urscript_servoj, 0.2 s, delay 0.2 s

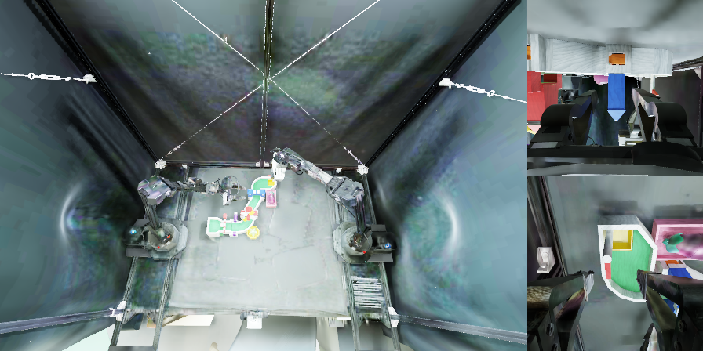R joints -43 29 -19 8 71 136, 328 -55 111, 1 18 -98, -100 -1 -1, 39. L joints 52 16 45 63 -54 -27, 233 101 75, 4 -93 -36, 100 4 -1, 41. Camera -234 9 1226, 45 -1 -90, 2 -100 2
servoj([-0.7420, 0.5109, -0.3239, 0.1323, 1.2434, 2.3786]) # right
rq_move(102) # right
servoj([0.9125, 0.2801, 0.7776, 1.0949, -0.9375, -0.4748]) # left
rq_move(93) # left

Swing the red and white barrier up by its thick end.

servoj([-0.7330, 0.2859, -0.0791, 0.0933, 1.2457, 2.3999]) # right
rq_move(98) # right
servoj([0.7983, 0.0260, 0.8627, 0.9687, -0.6504, -0.5957]) # left
rq_move(90) # left
